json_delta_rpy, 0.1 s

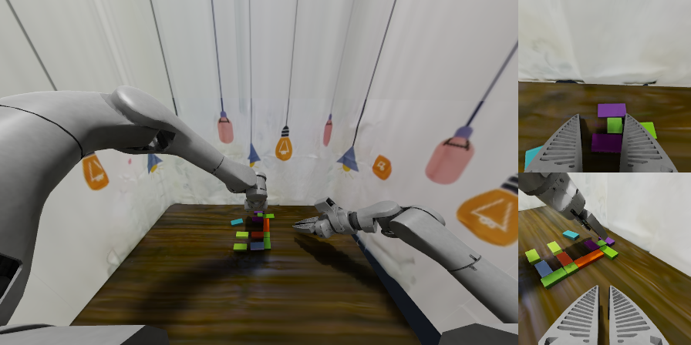R 363 -149 69, 51 57 -64, 75 -66 0, 15. L 491 38 49, 58 2 -82, 3 -100 0, 71. Base. Camera -122 25 585, 89 -1 -45, 0 -100 1

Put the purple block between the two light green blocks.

{"right": {"grip": 0.14}, "left": {"position": {"x": 3.1, "y": -2.2, "z": -0.5}, "rotation": {"roll": 0.0, "pitch": 0.2, "yaw": 0.3}, "grip": 0.60}}
